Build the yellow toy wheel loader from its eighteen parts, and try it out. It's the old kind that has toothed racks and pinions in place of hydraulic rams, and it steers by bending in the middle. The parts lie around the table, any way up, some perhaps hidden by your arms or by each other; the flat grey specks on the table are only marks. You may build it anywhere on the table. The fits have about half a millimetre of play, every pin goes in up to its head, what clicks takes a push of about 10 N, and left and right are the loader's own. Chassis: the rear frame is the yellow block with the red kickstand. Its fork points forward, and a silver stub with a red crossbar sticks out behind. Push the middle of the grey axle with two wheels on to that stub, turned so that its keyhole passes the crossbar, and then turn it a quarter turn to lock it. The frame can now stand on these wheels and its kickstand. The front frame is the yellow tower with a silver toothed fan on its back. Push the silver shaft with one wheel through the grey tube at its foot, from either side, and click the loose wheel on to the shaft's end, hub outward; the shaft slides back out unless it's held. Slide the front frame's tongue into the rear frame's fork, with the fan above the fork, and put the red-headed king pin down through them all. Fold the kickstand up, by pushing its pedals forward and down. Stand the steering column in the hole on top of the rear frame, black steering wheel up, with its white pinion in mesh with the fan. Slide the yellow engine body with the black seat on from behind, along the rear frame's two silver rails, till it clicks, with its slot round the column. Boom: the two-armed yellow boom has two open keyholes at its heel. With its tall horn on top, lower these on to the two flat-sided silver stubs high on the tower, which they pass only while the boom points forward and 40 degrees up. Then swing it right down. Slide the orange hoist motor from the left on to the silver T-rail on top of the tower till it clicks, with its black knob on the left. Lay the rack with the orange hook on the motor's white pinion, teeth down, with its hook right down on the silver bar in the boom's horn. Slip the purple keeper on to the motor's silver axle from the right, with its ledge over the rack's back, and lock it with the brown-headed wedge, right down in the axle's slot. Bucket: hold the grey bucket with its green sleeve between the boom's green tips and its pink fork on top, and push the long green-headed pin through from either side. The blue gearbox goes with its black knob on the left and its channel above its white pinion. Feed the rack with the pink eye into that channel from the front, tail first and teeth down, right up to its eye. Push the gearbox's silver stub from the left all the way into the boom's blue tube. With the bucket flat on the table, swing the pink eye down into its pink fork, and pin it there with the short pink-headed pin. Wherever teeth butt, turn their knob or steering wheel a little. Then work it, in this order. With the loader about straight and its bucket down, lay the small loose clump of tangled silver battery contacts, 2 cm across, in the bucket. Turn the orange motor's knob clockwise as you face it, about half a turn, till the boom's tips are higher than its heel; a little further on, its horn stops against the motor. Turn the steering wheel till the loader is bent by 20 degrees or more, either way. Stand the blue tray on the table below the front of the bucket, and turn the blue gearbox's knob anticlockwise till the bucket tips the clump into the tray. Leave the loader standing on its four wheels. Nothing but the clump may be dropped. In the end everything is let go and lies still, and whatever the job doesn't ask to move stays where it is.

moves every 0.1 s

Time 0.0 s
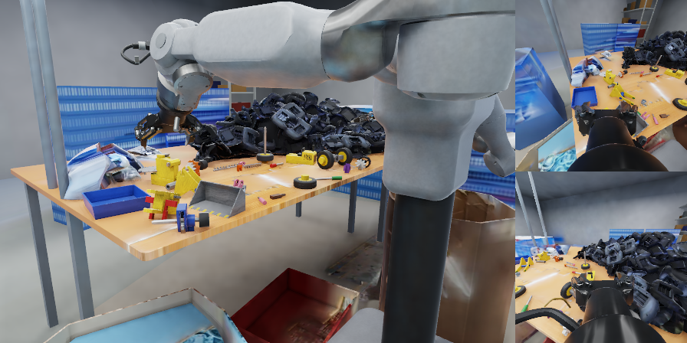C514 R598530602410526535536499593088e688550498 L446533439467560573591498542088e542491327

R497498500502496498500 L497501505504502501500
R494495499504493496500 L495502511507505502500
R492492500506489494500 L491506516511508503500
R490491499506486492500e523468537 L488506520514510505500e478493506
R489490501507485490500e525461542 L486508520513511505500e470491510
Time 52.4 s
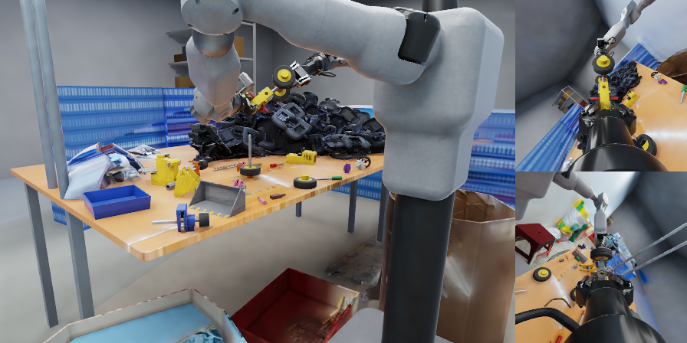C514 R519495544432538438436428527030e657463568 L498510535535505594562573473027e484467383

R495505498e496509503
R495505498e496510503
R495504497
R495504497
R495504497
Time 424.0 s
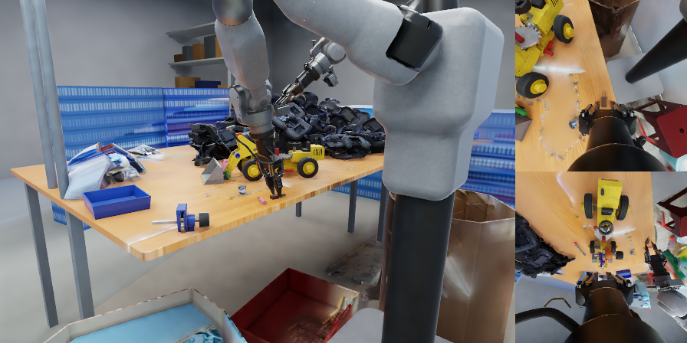C514 R513518548428568484524503403022e650430555 L513575481522597513555499416029e485449398

L500504501500499500471e501496506
L499502498500499500471
L499500500500500501482
L499500500500500500486
L500500499500500500486
L500500499500500500486
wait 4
R500494500 L499496500
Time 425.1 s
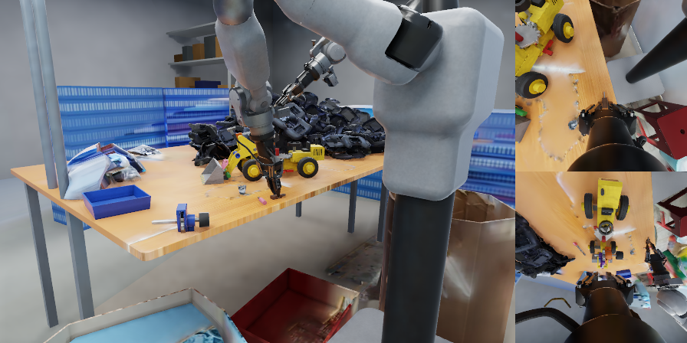C514 R514518548428568484524503403022e650430555 L513576481522597513555499417015e486447399

R500489500 L499491500
R499480500 L500483501501503502490
R499475501 L501477502502507504490
R504483503497501500500 L502478507503512508490
R510494503493501498500 L503481511503515510490
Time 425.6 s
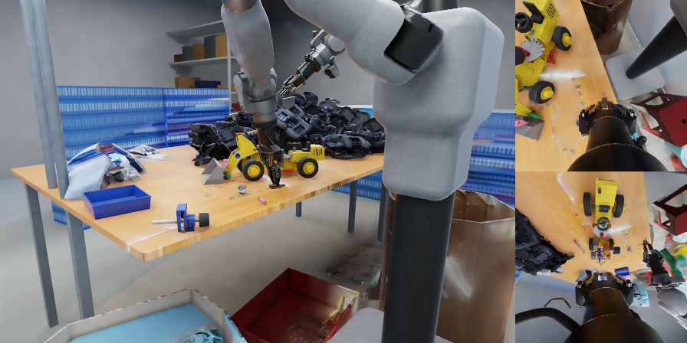C514 R515511547429568482524499403022e653429554 L513568482515598513545505411015e488442398

R521501505488501496500 L506483514503517510490
R526500506485501495500e519516506 L506483516503517510490
R529501508484501495500e521518506 L506484518502517510490
R531502508485501495500 L507484519502517509490
R533505508485501495500 L507484520503517509490
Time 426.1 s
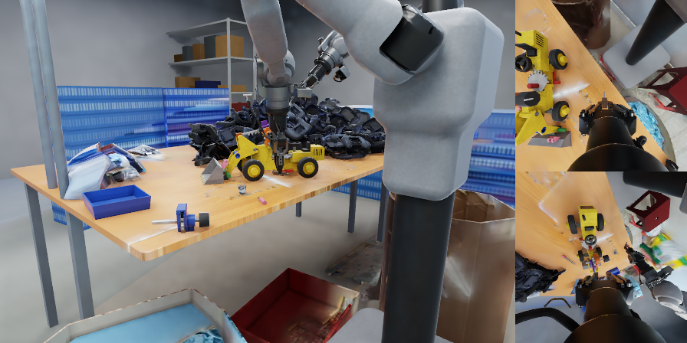C514 R530513548436568463523471407022e661435556 L515560490502599515515514402015e492433407

R532503507484501495500 L507484521503517510490
R526507504484502495500 L508484521503517510490
R520509502485502495500e497499501 L508485522503516510490
R506513495489501496500e485492501 L508485522503516510490
R493515494495500497500 L508485523503517510490
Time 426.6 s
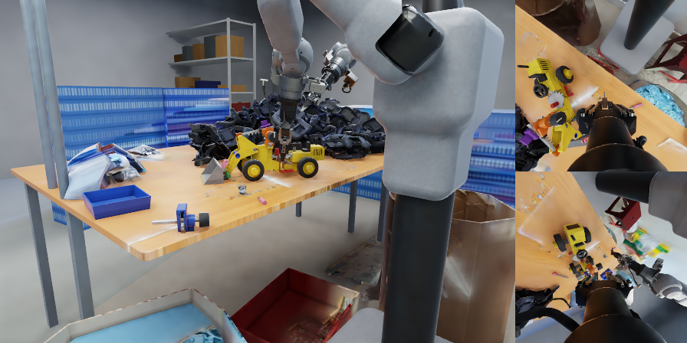C514 R539517546441562448519448417022e662437556 L519553501490597521484519403015e498426417

R493510495 L508485523503517510490
R497503500 L508485523503517510490
R498498503 L509485522503517510490
R499499502e495490495 L509485522502516510490
R499499502e494488494 L509486522502516510490
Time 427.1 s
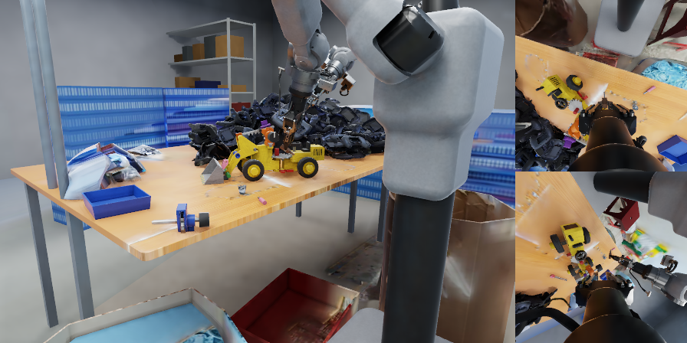C514 R538519545442562447519447417022e658435557 L523546512480593530453517413015e505419424

R500499502 L507485523503517510490
R500499502 L507485523503517509490
R500498502 L507485523503516509490
R500498501 L507486523503516510490e505498508
R499498502e496491495 L507486522503516510490e502500507
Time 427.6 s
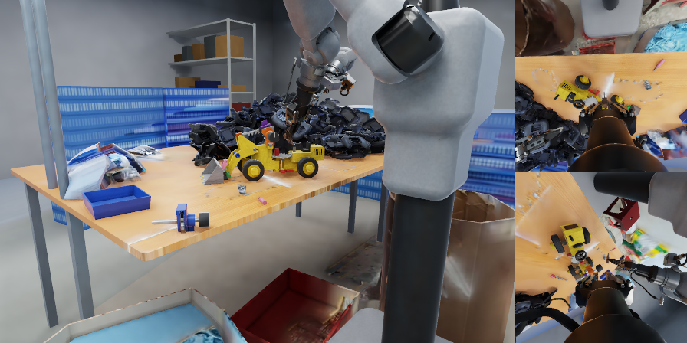C514 R538519545442562447518447417022e657434556 L525539522474588540429511430015e511415428

R499499502e495490495 L509488520503516509490
R500499502 L508488520503516510490
R500499502 L508488519502516510490
R500498502 L508489518502516510490e498502503
R500499502 L506488518503516510490e493506501
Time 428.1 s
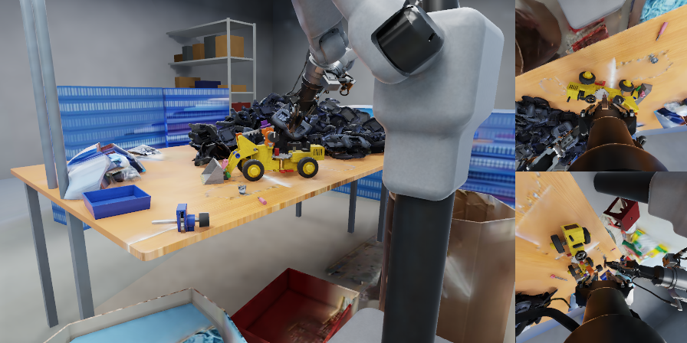C514 R538519545442562447518447417022e655432555 L529532533472580553410498456015e513414431

R499499501 L508490517503516508490
R499499501e497494497 L506495509501509504490
R500499501e497493496 L504496507501508505490
R500499502 L503494510501510506490e494505500
R500498501 L503495509501510506490e491508499
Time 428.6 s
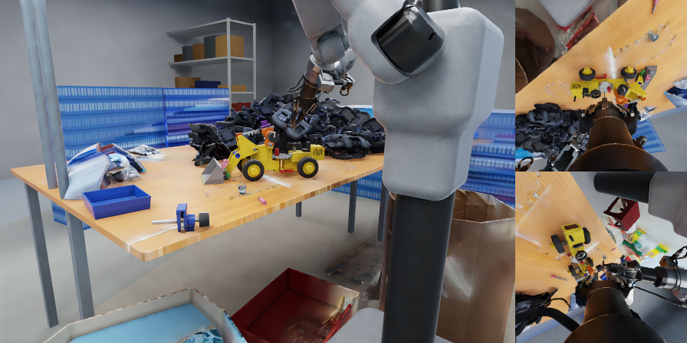C514 R538519545442562447518447417022e654430554 L531529538475575561404488475015e512415431

R500498501 L503497506501505502490
R500498501 L503498505501504502490
R500499501 L503497506501505503490
L503497506501506504490e492507500
L503497506501506504490e491508499
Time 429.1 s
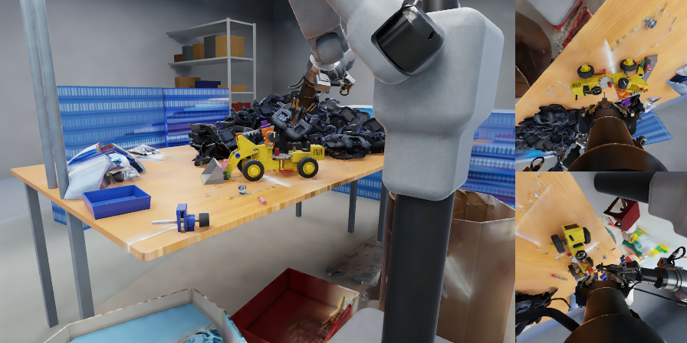C514 R538519545442562447518447417022e654430554 L532527541476572565403482484015e510417431

L505497506501506502490
L504497504500505502490
L501499502
Re498496498 L500499502e496503500
Re498496498 Le496503500
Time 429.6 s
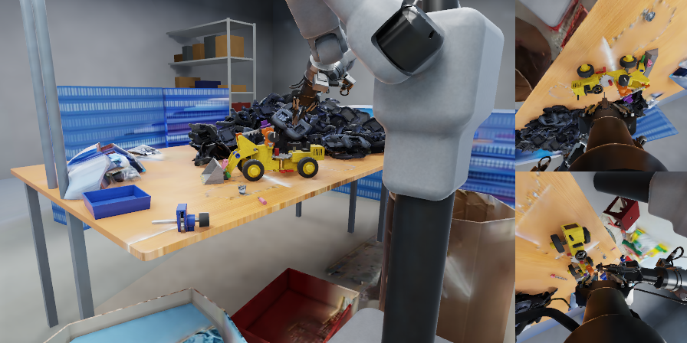C514 R538519545442562447518447417022e654430554 L533527542478572566403480489015e508418431

hold
hold
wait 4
R495503498
R491505495499500500500
R494505496
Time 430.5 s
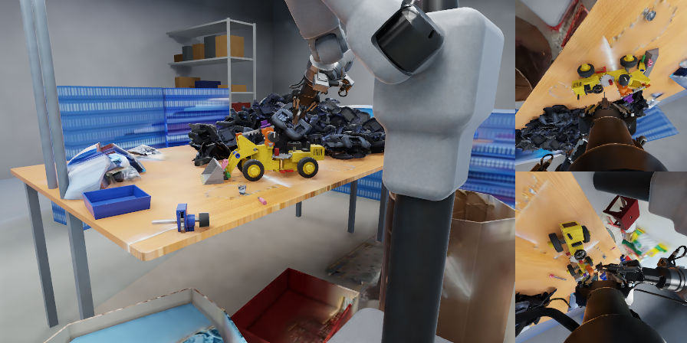C514 R536520544442561447519446418022e652429554 L533526542478572566403480489015e508419431

R495506497
R494506497
R495506495
R497504496
R498504495
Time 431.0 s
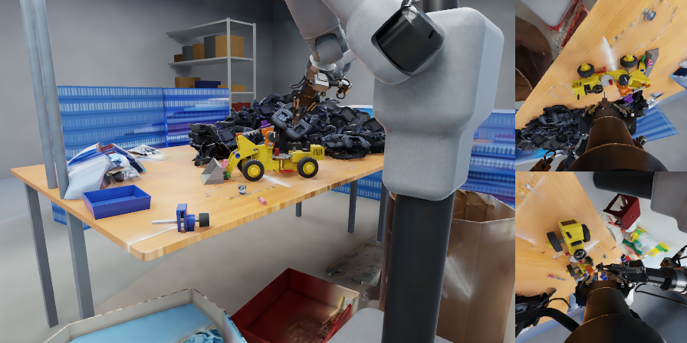C514 R534521543442561447518446418022e649430555 L533526542478572566403480489015e508419431

R497505495
R496506494
R496506494
R498504495500499500477
R500502497500499500477
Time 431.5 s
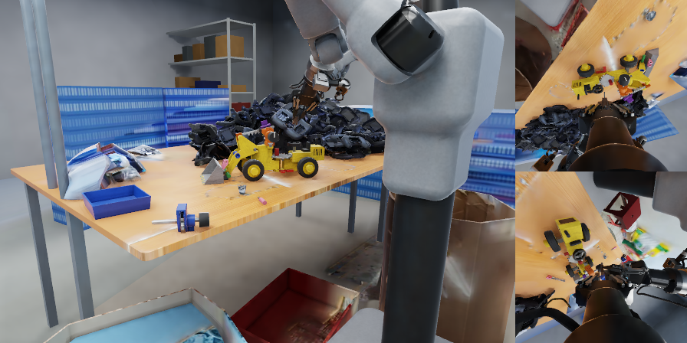C514 R532523542442561447519446418011e648430555 L533526542478572566403480489015e508419431

R500502498500500500486
R500502499500500500492
R501502499500500500492
R501502499500500500492
R501501499
hold
R501502499
R501502499
R501502499
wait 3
L499501500500500500517
L498502500500500500517
L498501500500500500514
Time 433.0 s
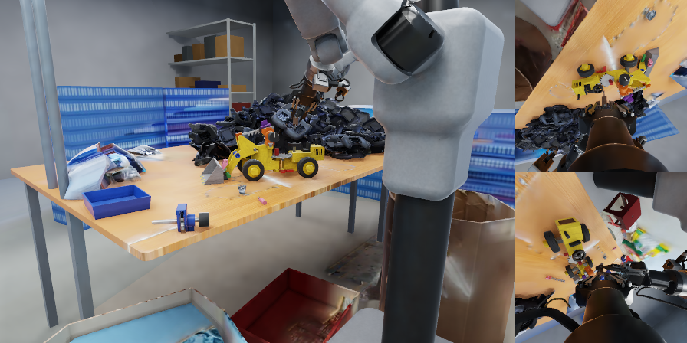C514 R532524541442561447519447418009e648430556 L533526542478572566403480489028e508419431

L498502499
L498502499
L498502499
L499501499
hold
hold
L499501499
L499501499
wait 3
L501495494
L503489489
L506484488
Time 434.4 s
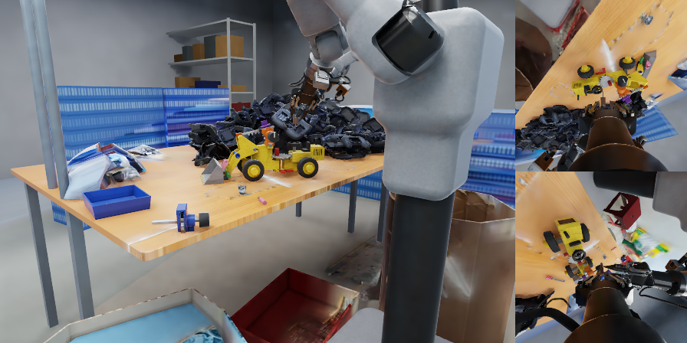C514 R532524541442561447519446418009e648430556 L533524539478572565403481488030e508418428

L507484488
L505490493
L503495498
L502498500e497503499
L501499500e497503500
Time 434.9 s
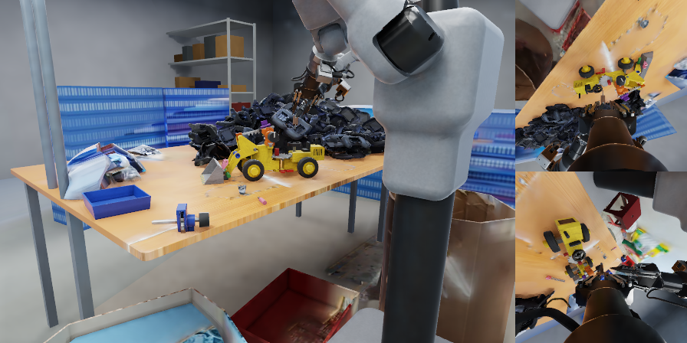C514 R532524541442561447519446418009e648430556 L534521537478572566403480488030e508417424

L502500501
L502500500
L502500500
L502500500
L502500500
L502500500
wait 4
L502496497
L503492494501499499500
L497489493503493496500
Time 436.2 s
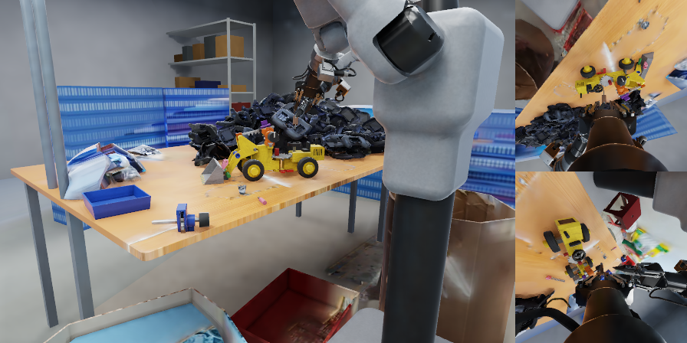C514 R532524541442561447519446418009e648430556 L535519535478572566403482487030e507417422

L492488495504487492500
L485491500504485491500
L480492505505485491500
L474495508505484491500
L471498509504484491500
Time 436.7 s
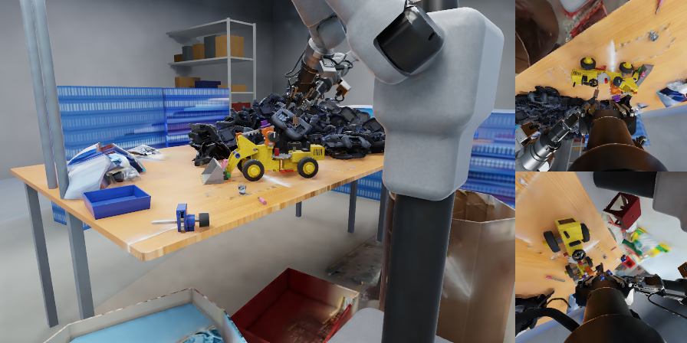C514 R532524541442561447519446418009e648430556 L527516537472571565408500461030e505419419

L468500511504484490500
L466500512505484490500
L465501512504483490500
L465502512504483491500
R494496502504499499492 L465501513505484491500
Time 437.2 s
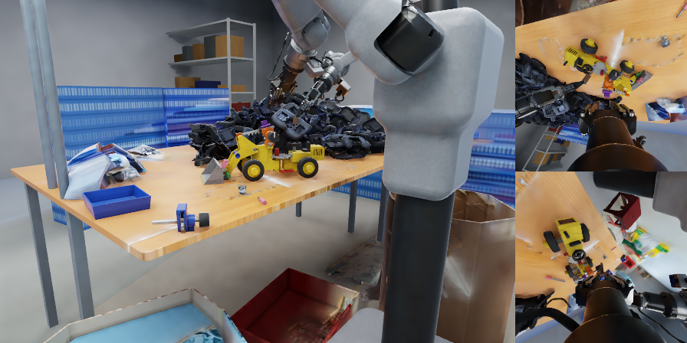C514 R532524541442562447519447417009e647429555 L511516543467571562424519438030e500424421

R489492504508499499492 L465502512504484490500
R480485507514499499492 L464502513504483490500
R476482509517499498492 L464501514504484491500
R472478510518498498492 L468501513504485491500
R472478511517498498492 L469501513505485491500
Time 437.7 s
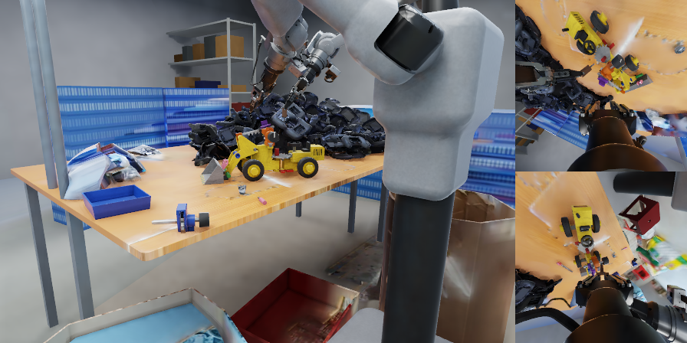C514 R522516546446575463519469407009e639420548 L494516549462573558448535422030e496430424

R481486508511499499492 L480500508503490494500
R480487508512499499492 L480501508503490494500
R475486512516499498492 L476500511504487492500
R480486506511498499492 L481501508502490494500
R484496507511499499492 L482500508503490494500
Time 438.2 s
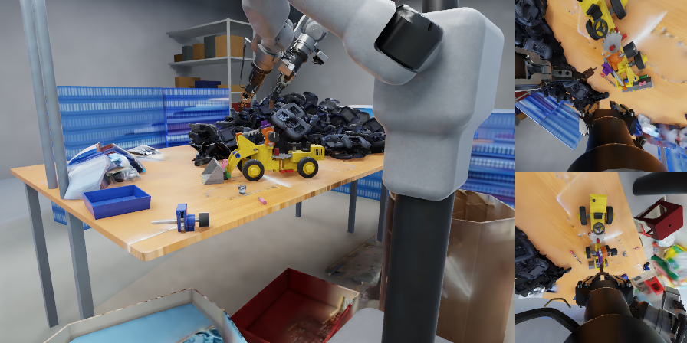C514 R511510550448583479520488403009e629413541 L485517554461574554468544416030e493435427

R483505510515499498492 L478500510504487492500
R488516502511498498492 L473501511504484491500
R496523500504499500492e487501498 L476501510504485492500
R502522499 L485500507503491495500
R503518499 L486501506502492495500
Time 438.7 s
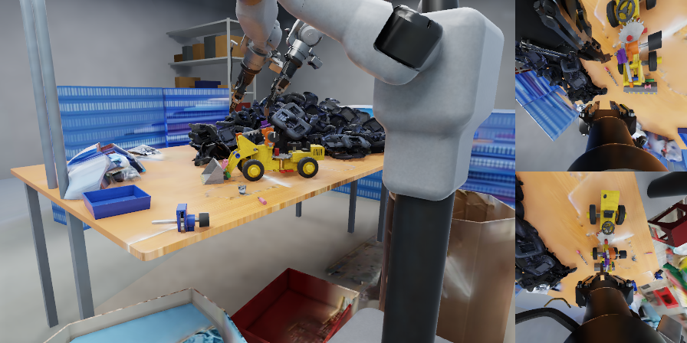C514 R507517552449585489521500402009e623412538 L475517558459576550492552415030e492439432

R501515499 L486500506502491494500
R501516499 L486500506503491495500
R501513499 L489500505502493496500
R501511499 L495501503501497498500
R501510499 L497499501
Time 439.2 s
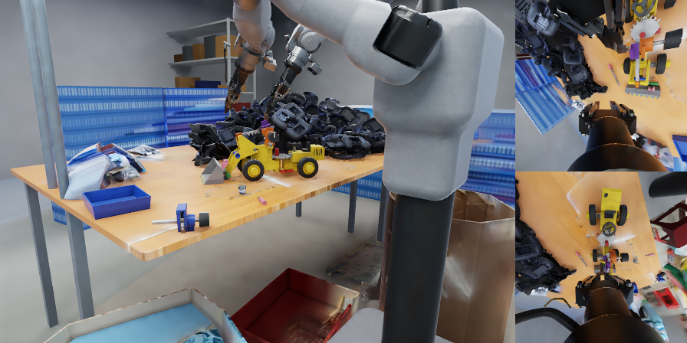C514 R507522552449585489521500402009e621414540 L470518560459577548505555416030e491441434

R502510499
R502510499
R501510499
R501508500
R501505499e501504505
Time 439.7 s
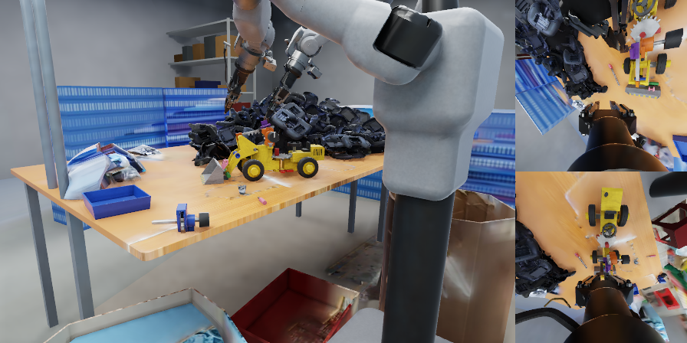C514 R507525552449585489521500402009e620415541 L470518560459577548505555416030e491441434

R501503499e501503504
R501502498
R501502499
R501502499
R501502499
R501502499
R501502499
R501502499
hold
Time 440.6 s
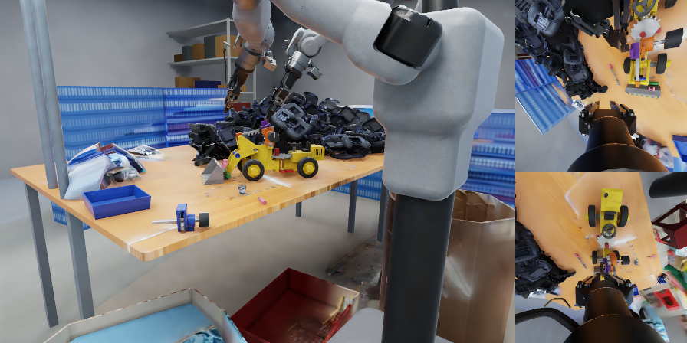C514 R508525551449585489521500402009e621415541 L470517560459577548505555416030e491441434

hold
hold
hold
R500500500
R500499500501499501492
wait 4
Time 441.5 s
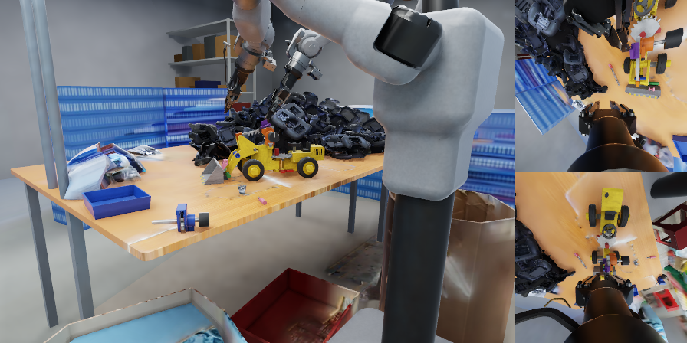C514 R508526551449585489522501403009e621415541 L470517560459577548505555416030e491441434

hold
R500502500
R500506500
R501506500
R501508499
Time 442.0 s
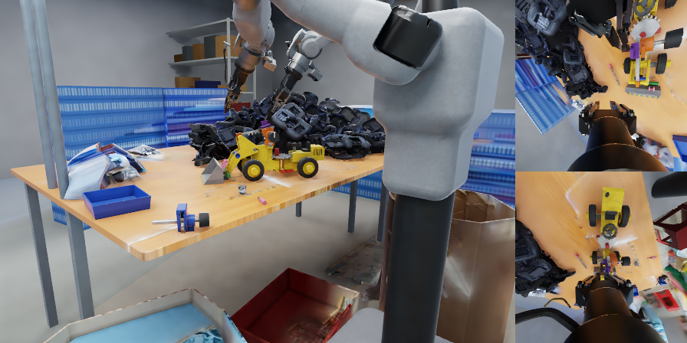C514 R507527551448585489522501403009e620416542 L470517560459577548505555416030e491441434

R500508500
R500507499
R501507499
R500508499
R501508499
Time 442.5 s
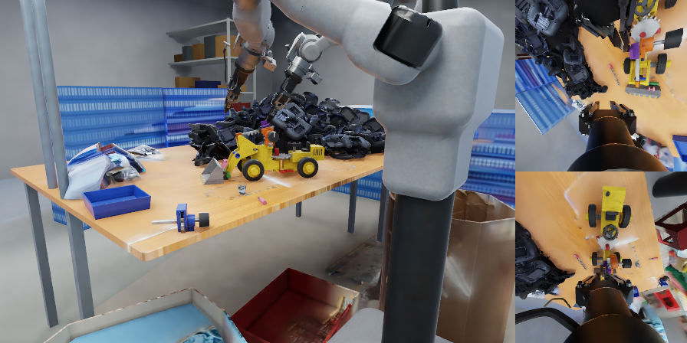C514 R507530551448585489522501403009e620417543 L470517560459577548505555416030e491441434

R501507500
R500508500
R500508500
R501505499
R501503500
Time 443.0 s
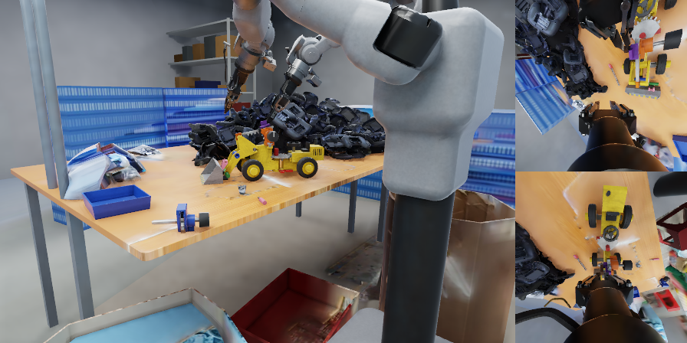C514 R507531551448585489522501403009e619417543 L470517560459577548505555416030e491441434

R502503500
R502503500
R502503500
R502503500
R502503500
R502503500
R502502500500500499514
R502501500500500499507
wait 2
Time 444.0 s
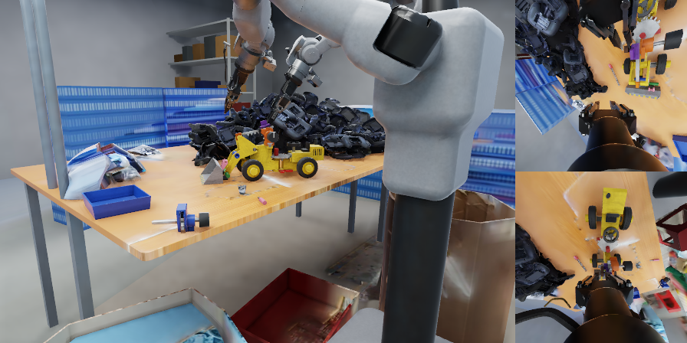C514 R508532552449585489522501403016e619417543 L470517560459577548505555416030e492441434

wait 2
R501496500 L501498492496498501507
R503492500 L502495484492496502507
R507487502 L503490477489493503505
R509484502 L502488469486491504500
R508483502 L502488467485490503500
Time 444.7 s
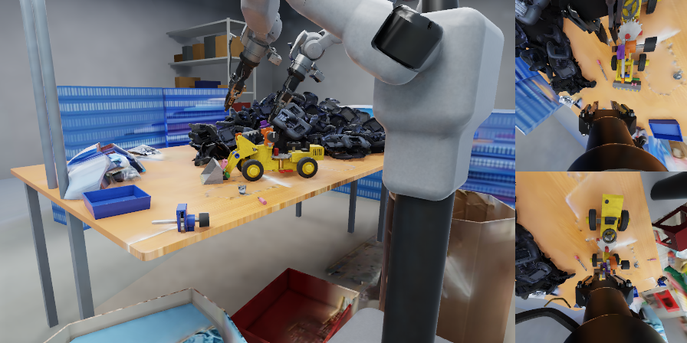C514 R511527552449585489523501403016e623415542 L471515548452583528513538409036e497434437

R507483502 L501488466486490503500
R505488502 L499492478491493502500
R503489501 L500494476493493501500
R504488501 L500495468491491500500e519479502
R503487502e510499500 L501494468491491500500e523477503
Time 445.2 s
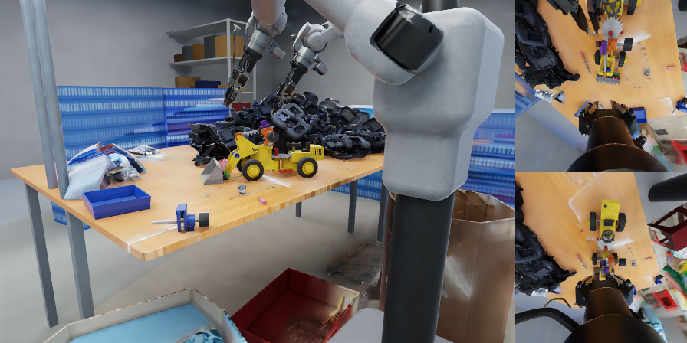C514 R513521552449585489523501403016e627413540 L472512532449586505527521406036e505425440

R501492502e507500502 L498494468492492501500
R499496500 L497496464493491500500
R499497500 L499498462493491499500
R499497500 L499499476496494500500e518483498
R499498500 L499501476497494499500e520481497
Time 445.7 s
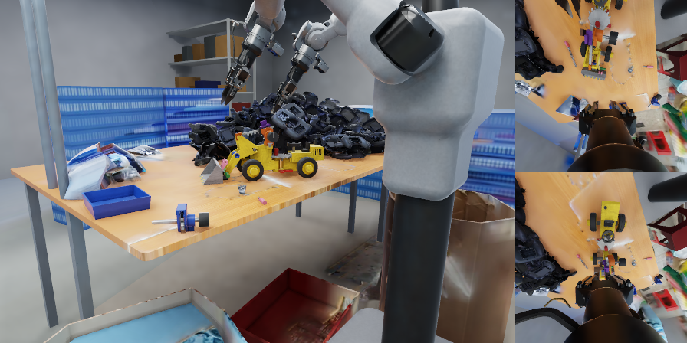C514 R514520552449585489522501403016e628413541 L472511517452587489540511409036e511419438

R499498500 L497499466496493500500
R499498500 L497500460495492499500
L499501474497494499500e513489495
L499503476498494499500e515487495
L497503467498493499500
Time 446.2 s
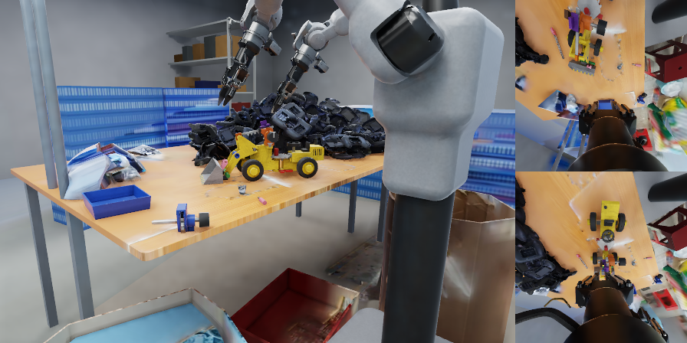C514 R513520552449585489522501403016e628413541 L471511503456587479551506414036e517413434

L497505460498492498500
L498504474498495498500e511490492
L499505475499495498500e515489495
L496505467499493499500
L496507463499492498500
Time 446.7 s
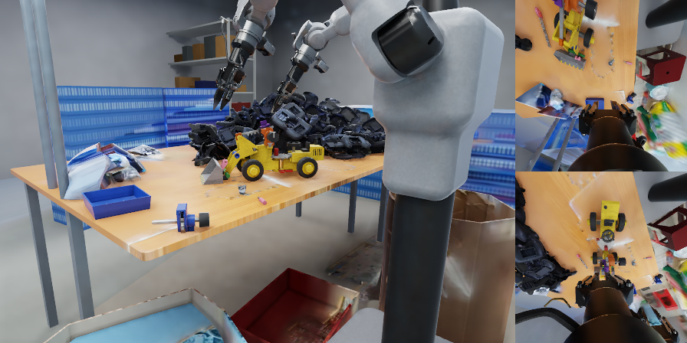C514 R513520552449585489522501403016e628413541 L470514487462589473561502420036e519409427

L497509464500492497500
L497510464500492497500e509492486
L497511463500491497500e513490489
L495510462500491499500
L495513462501491498500
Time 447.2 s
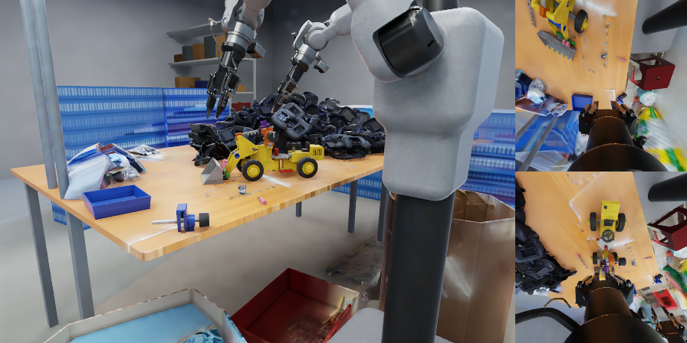C514 R513520552449585489522501403016e628413541 L468519470470591470571500430036e520407419

L496515462501490497500
L498509475501494498500e510494498
L498510477501494498500e513492501
L494511469500491499500
L494517463501489498500
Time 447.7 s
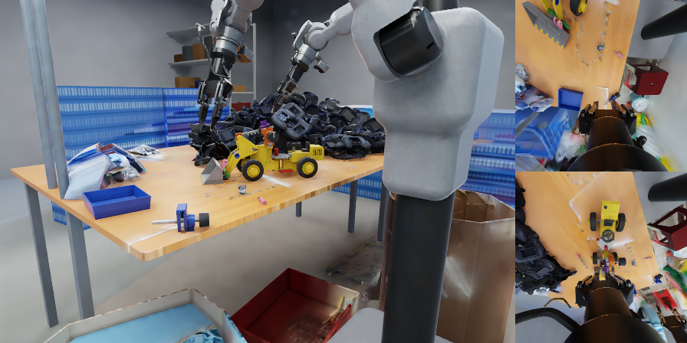C514 R513520552449585489522501403016e628413541 L467525458478592469580499439036e521406414

Re497498497 L497512476501493498500
Re497498497 L498513477501492498500e506496502
L496516473502489498500e507496504
L493518463501487499500
L496512477501492499500
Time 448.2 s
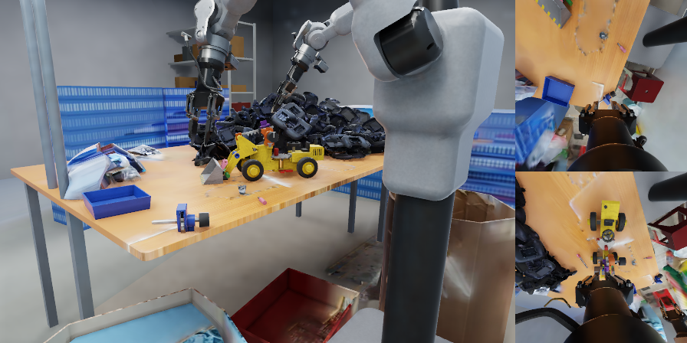C514 R513519552449585489522501403016e628413540 L464533444487594469589498455036e520407410

L497514479501491499500e501499505
L495518475502488499500e500500508
L493519469500488499500
L494521471501486499500
L493524473502483500500e490507505
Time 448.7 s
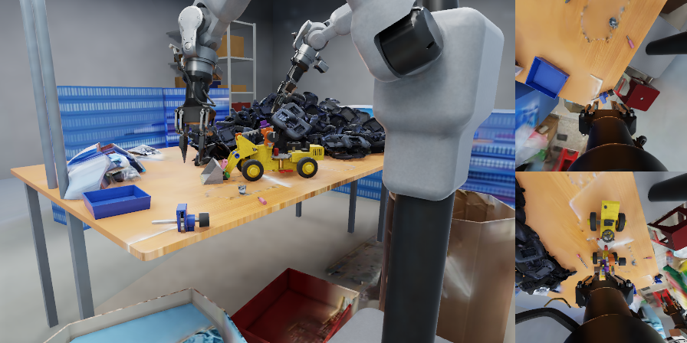C514 R513519552449585489522501403016e628413540 L462542433495596472597498475036e517408410

L495518479501488500500e497502516
L495516478499488500500
L494517481500485501500
L496516483500488501500e494505515
L497513488500489501500e497503523
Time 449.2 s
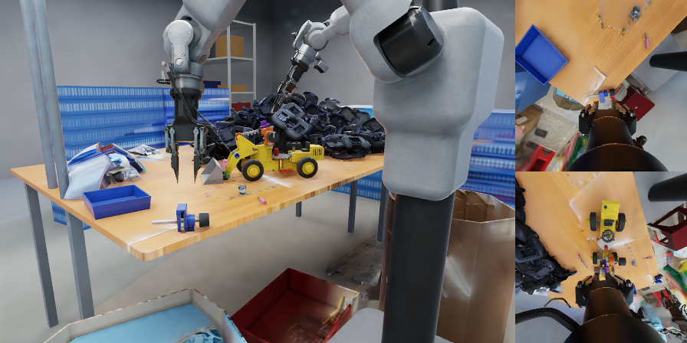C514 R513519552449585489522501403016e628413540 L460551425501596474600499497036e514411415

L496511487499488501500
L497512487499488501500
L498508492499493500500e499503520
L500507494499496500500e502502527
L498506493498498501500
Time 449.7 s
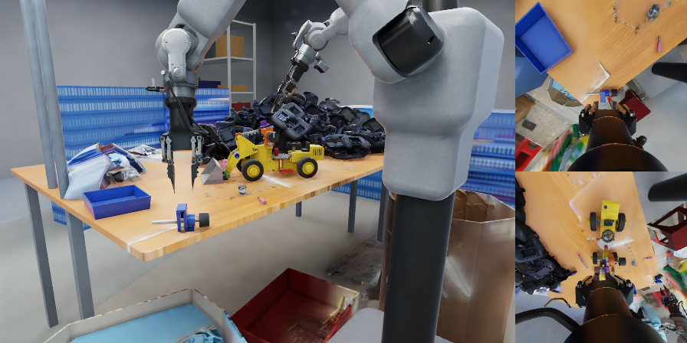C514 R513519552449585489522501403016e628413540 L459555422503596473599500511036e513413423

L500507493499498500500
L501507495500497500500
L500507495500497500500e499504514
L500507495e500504517
L499503495
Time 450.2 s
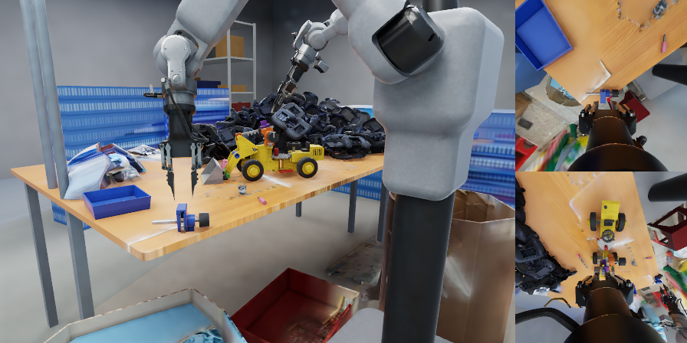C514 R513519552449585489522501403016e628413540 L459558421505596474599499514036e512414427

L500501497
hold
L499500498
L499500498
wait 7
L499500498499499501500
L497500497
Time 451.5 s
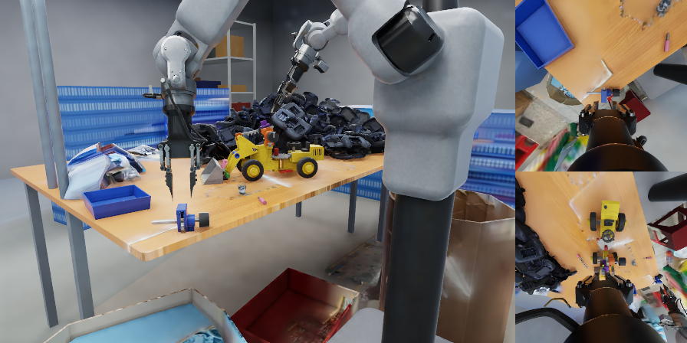C514 R513519552449585489522501403016e628413540 L458558420504596473599500515036e511415428

L499503497
L500506498
L501510497
L502511498
L502510498
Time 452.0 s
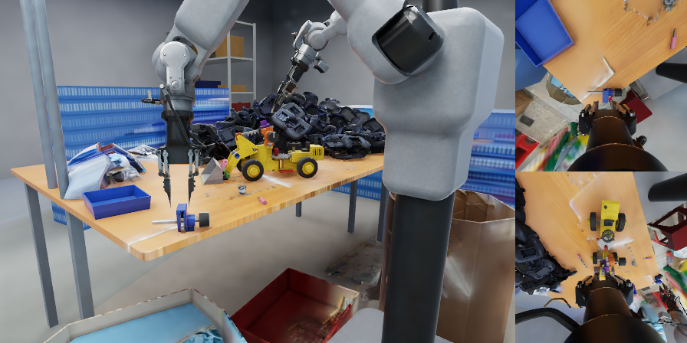C514 R513519552449585489522501403016e628413540 L457562418503596472599501515036e510416428

L502507500e498503506
L502506500e498503506
L501506498
L502507498
L502508498
